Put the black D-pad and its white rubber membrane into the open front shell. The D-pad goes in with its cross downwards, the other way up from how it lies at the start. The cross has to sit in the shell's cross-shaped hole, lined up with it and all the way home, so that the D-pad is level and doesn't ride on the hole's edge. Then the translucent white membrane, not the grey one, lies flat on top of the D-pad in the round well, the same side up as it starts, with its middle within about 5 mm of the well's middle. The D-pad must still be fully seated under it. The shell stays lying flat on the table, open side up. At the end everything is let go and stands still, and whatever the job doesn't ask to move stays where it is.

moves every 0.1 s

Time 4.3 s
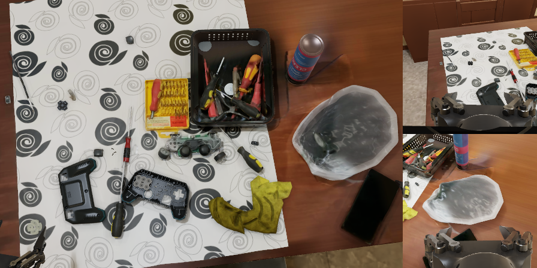C575 R603751298474583550587499548090e629661173 L409750272512559579599498486089e424708130

L502506514499495500460
L504511528498490500460
L509509535500490499464
L509509535500490499483e444495523
L510515531498491499493e438494530
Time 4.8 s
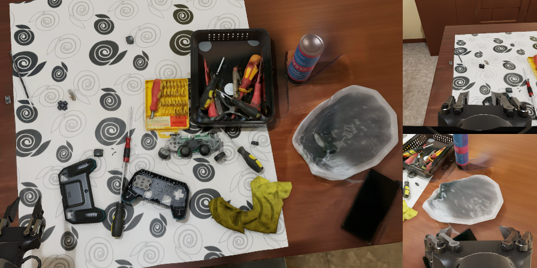C575 R603751298474583550587499548090e629661173 L409756286497561579600498505043e413714140

L510516530498491499500
L508515532498490500500
L508514534498490499500e475522549
L508513533498491499500e484524550
L506514533498490500500
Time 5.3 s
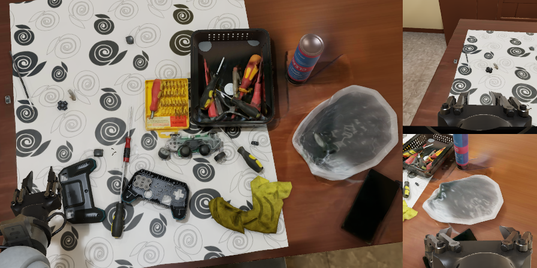C575 R603751298474583550587499548090e629661173 L411763303482564574597498525042e400724162

L507514534499489500500
L508515534499490499500e513530548
L508515534498490499500e514525548
L505515534498489500500
L507515534499489499500
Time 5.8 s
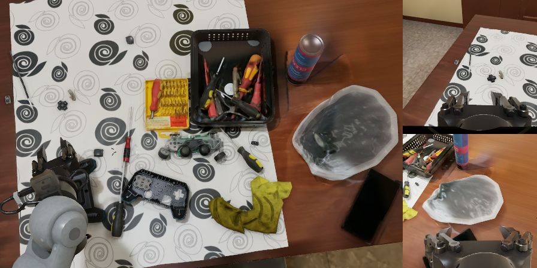C575 R603751298474583550587499548090e629661173 L414770319468566567590499544042e408738186

L505516533498489499500e518515546
L505517532498489499500e512508548
L504515530499490500500
L505511519499494500500
L502510515498495500500e500499524
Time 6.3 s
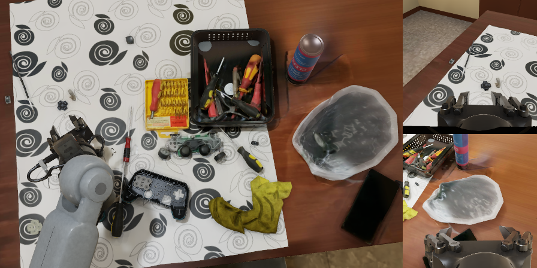C575 R603751298474583550587499548090e629661173 L416777333458569560581499559042e417744205

L500510514499494500500e497497525
L500508514499495501500
L502509510499496500500
L502506510500496500500
L500505507499497500500e498497513
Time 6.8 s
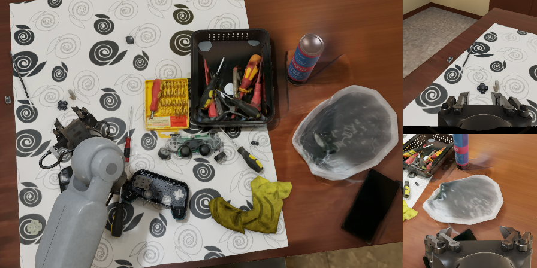C575 R603751298474583550587499548090e629661173 L416781338453569555576499565042e419743214

L501504506e494496512
L498503506500498501500
L501504504
L502503504499498500500
L500502505
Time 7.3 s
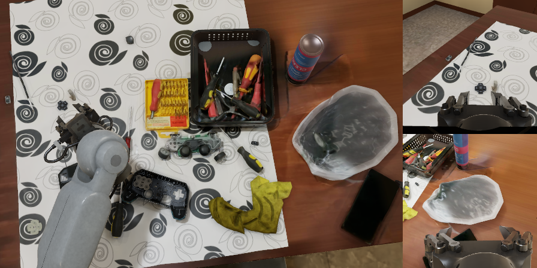C575 R603751298474583550587499548090e629661173 L416783340452570553574500567042e418742218

L500501504e496497507
L500501502e494497504
hold
hold
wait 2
L493506506
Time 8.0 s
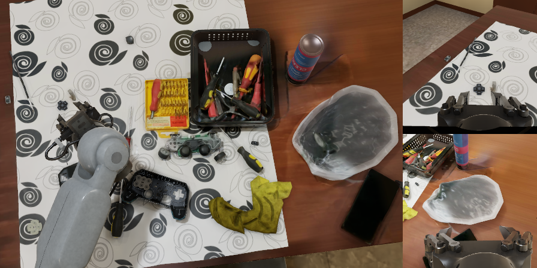C575 R603751298474583550587499548090e629661173 L416784342452570553574500567042e417742220

L488511511500499499500
L487510509
L491510507
L494511505
L494510504
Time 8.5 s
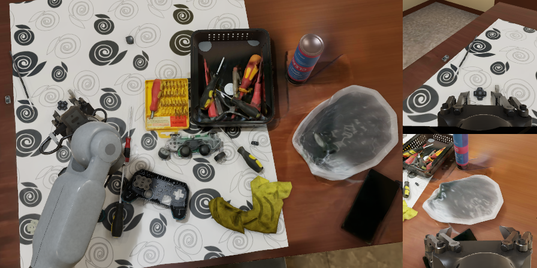C575 R603751298474583550587499548090e629661173 L412789346452570552573499568042e416741222

L495508504
L496506503e494496505
L497505502e494496504
L498502502
L499502501
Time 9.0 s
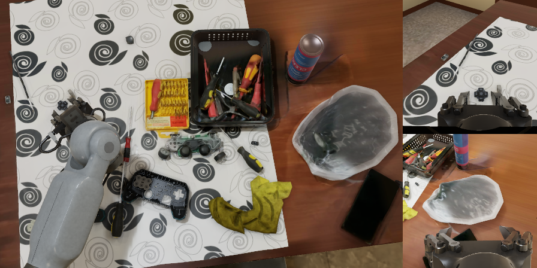C575 R603751298474583550587499548090e629661173 L410792347452570552573500568042e415740223

L500503501
L500505500
L500505500
L500504500
L500503499
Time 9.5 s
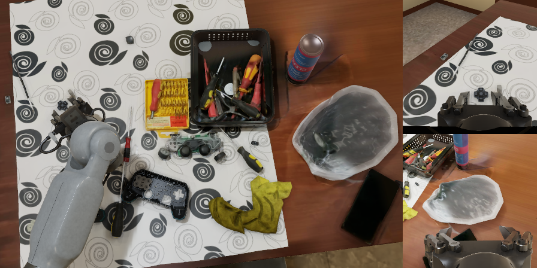C575 R603751298474583550587499548090e630661173 L410793347451570553573499568042e415740223

L501503499
L501503499
L501503499
L501503499
L501503499
L501502499
L501502499
L501503499
L501502499
L501502499
L501502498
L501502498
R500500500500500500494 L501502499499500499494
R500500500500500500494 L502501499499500499494
R500500500500500500488e502489504 L502501499499500499488
R500500500500500500488e502489504 L503501500499501500488
R500501499499500499488 L503501500499501500488
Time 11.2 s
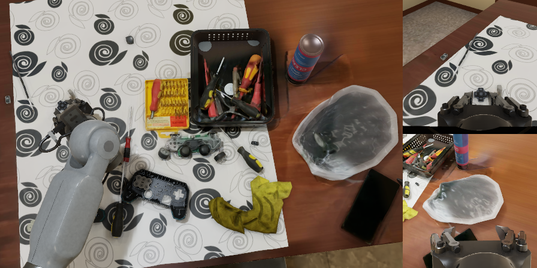C575 R603752298474583549588499548075e630658173 L410793347452570552573500568028e415740224

R500500501500500500488 L502501500500500500488
R499499502501500500488 L501501499500500500488
R500499501500500500488 L501501499500500500488
R500500499500500500488 L500501499500500500494
R499500499500500500488 L500501499500500500494
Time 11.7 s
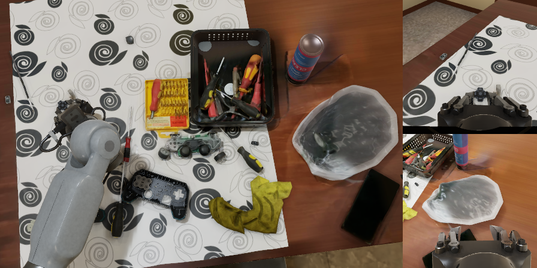C575 R603751298474583550587498549055e630658173 L410793347452570552573500568026e415740224

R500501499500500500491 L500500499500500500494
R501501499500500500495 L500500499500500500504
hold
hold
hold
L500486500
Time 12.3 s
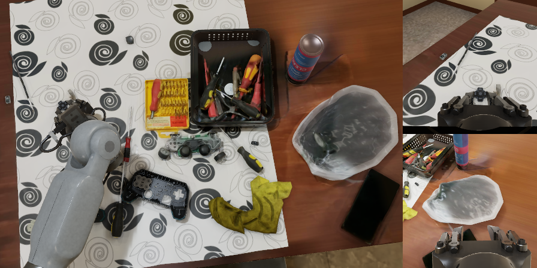C575 R603751298474583550587498549048e630658173 L411793347452571552573500568026e415740224

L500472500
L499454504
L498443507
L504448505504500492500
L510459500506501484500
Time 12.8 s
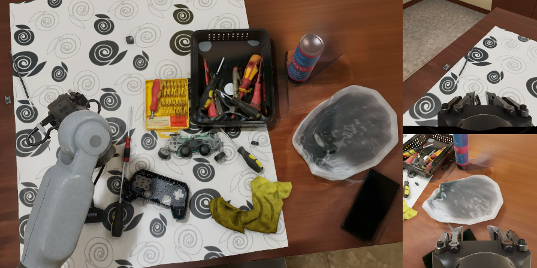C575 R603751298474583550587498549048e630658173 L413775345459575552574494567021e414739224

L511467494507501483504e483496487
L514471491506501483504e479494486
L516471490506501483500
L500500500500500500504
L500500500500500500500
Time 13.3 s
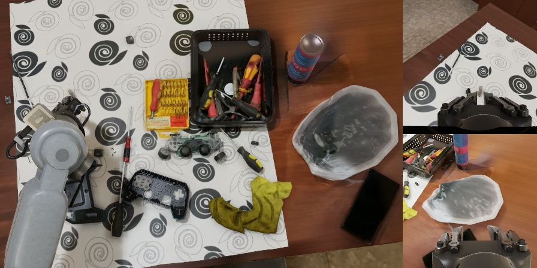C575 R603751298474583550587498549048e630658173 L419769341476579556572476566013e409738218

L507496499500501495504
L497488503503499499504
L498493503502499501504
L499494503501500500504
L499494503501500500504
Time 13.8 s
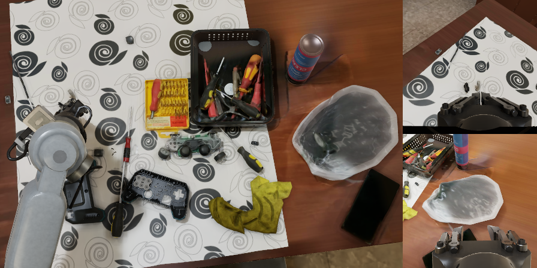C575 R603751298474583550587498549048e630658173 L421769340478580556571473565003e409738217

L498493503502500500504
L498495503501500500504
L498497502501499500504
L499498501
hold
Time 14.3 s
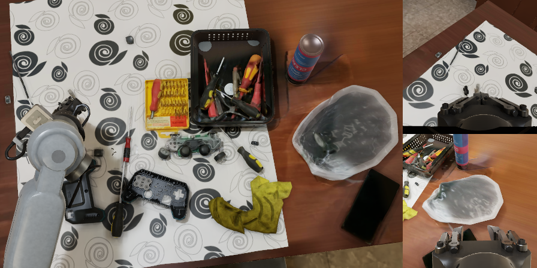C575 R603751298474583550587498549048e630658173 L420767341478579557571473565000e408737218

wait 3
L495505504495506501540
L490510509491512502540
L481510512491512504532e469475522
L483513511490512504513e466471523
L482513510490512505500
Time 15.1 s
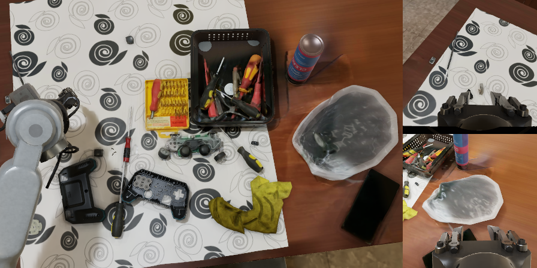C575 R603751298474583550587498549048e630658173 L416772345486586548584484552041e397727227

L484514510490512504500
L484515509489512504500e453437531
L480515508489512505500e458428535
L479516507490513506500
L480518506490513506500
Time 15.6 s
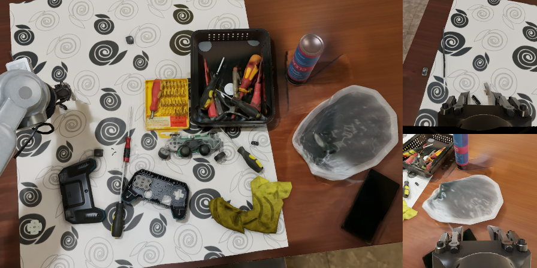C575 R603751298474583550587498549048e630658173 L412781349494594534595495531041e380699242

L482519504493508505500
L481517503496503504500
L491513500498501502500e502485511
L494506499
L494504498
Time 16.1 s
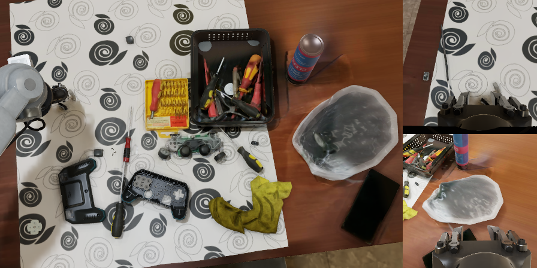C575 R603751298474583550587498549048e630658173 L408787349492595530597500526041e379686250

L494503495
L493502493e495485501
L495501493e496481503
L493498496
L496499498
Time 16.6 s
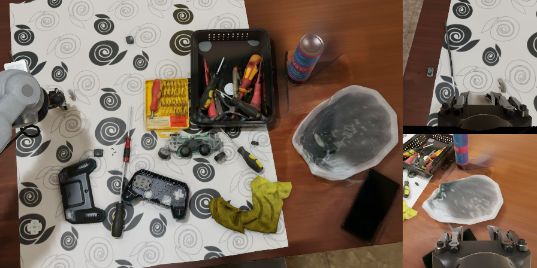C575 R603751298474583550587498549048e630658173 L406788347492595530597500526041e378681250

L496499497
L496499497e498487502
L496499498e499484505
L495498498
L498499497
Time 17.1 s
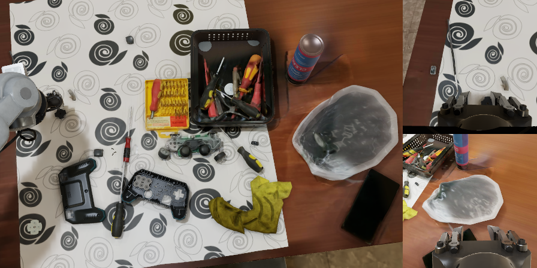C575 R603751298474583550587498549048e630658173 L405788345492595530597500526041e377678250

L498500498
L497499500e500494502
L498499500e500494502
L498499501
hold
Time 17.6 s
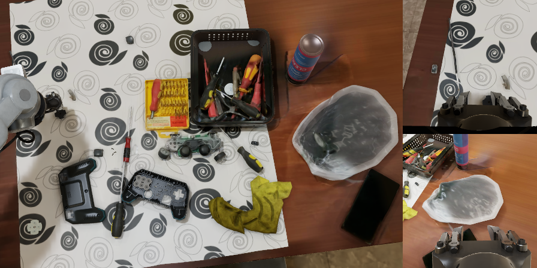C575 R603751298474583550587498549048e630658173 L405788344492595530597500526041e377676250

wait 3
L504499498500499500500
L508499496500497500500
L512501495500496500500
L512503496500497500500
L508504496e503494506
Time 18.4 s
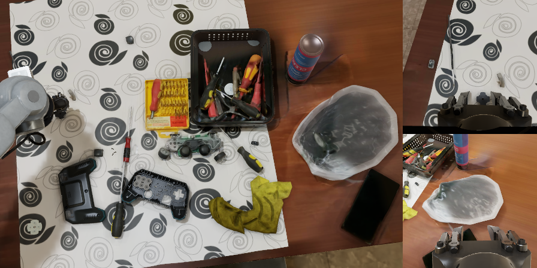C575 R603751298474583550587498549048e630658173 L408788343490595529595500531041e378676251

L504505497499499499500e503492506
L500505499
L500506499
L500506499
L500506498
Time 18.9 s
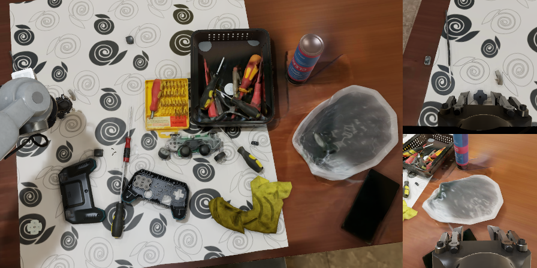C575 R603751298474583550587498549048e630658173 L409790343491595529595500532041e379675253

L499506499
L499506499e503495505
L499506499e503494505
L498502500
L498500500
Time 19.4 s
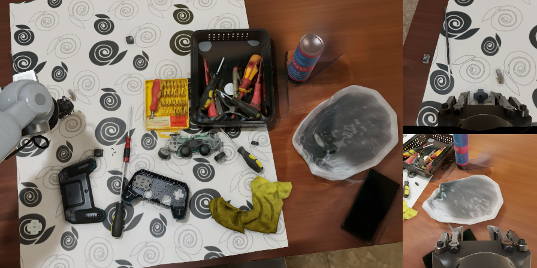C575 R603751298474583550587498549048e630658173 L409792343491595529595500532041e380674254

hold
hold
L500501498500499500500
L501502497499499500500
L502504495
L501503496
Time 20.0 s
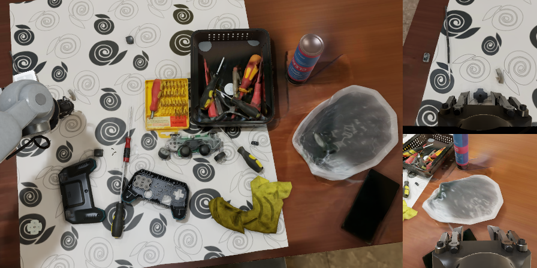C575 R603751298474583550587498549048e630658173 L410792342490595528595500533041e380674255

L500505497
L500506498e503496505
L500505498e503496505
L499503497
L499503496
